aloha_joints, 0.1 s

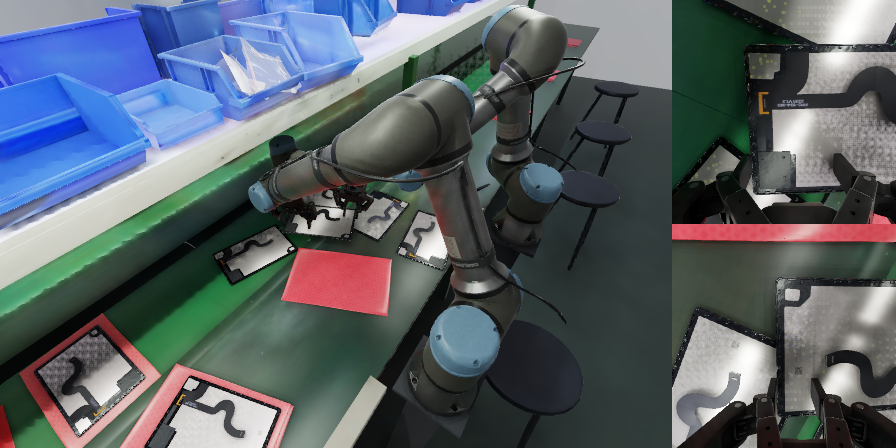R joints -44 -110 -115 -42 88 -71, 481 -20 32, 7 4 -100, 89 44 8, 39. L joints -94 -122 -97 -55 90 60, 602 127 15, -6 -2 -100, -90 -44 7, 88. Camera 18 680 790, 43 -58 -69, -80 -60 0
[-1.642, -2.125, -1.688, -0.962, 1.575, 1.043, 1.00, -0.776, -1.919, -2.003, -0.735, 1.528, -1.237, 0.45]

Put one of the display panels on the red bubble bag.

[-1.573, -2.000, -1.890, -0.886, 1.575, 1.115, 1.00, -0.641, -1.876, -2.058, -0.712, 1.518, -1.102, 0.44]
